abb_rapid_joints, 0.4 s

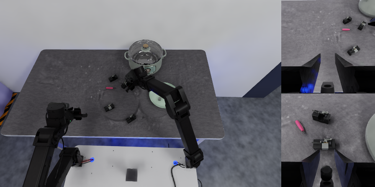R joints 32 134 100 -14 -14 -15, 487 43 54, 43 55 -71, 79 -61 1, 31. L joints -1 35 39 -44 -1 -1, 226 302 187, 77 0 -64, 0 -100 0, 32. Camera -122 -44 926, 52 1 -86, 1 -100 -1
T_ROB_R: MoveAbsJ [31.8,134.1,100.5,-14.0,-14.4,-15.5], vmax, fine, tool0;
T_ROB_R: g_MoveTo 30.7;
T_ROB_L: MoveAbsJ [-1.4,34.8,38.7,-43.7,-0.6,-0.8], vmax, fine, tool0;
T_ROB_L: g_MoveTo 31.5;

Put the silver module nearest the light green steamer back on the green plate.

T_ROB_R: MoveAbsJ [32.2,136.6,103.0,-14.3,-14.5,-15.6], vmax, fine, tool0;
T_ROB_R: g_MoveTo 32.0;
T_ROB_L: g_MoveTo 32.1;
